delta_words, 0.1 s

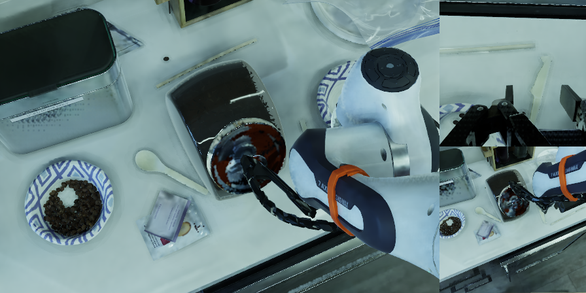R 206 1044 334, 1 100 -4, -91 -1 -42, 56. Camera 1118, 0 94 33, 100 0 0

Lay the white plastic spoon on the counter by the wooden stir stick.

R left 29 up 2 near 43 tipaway 2 cw 5 tipleft 1 open 1
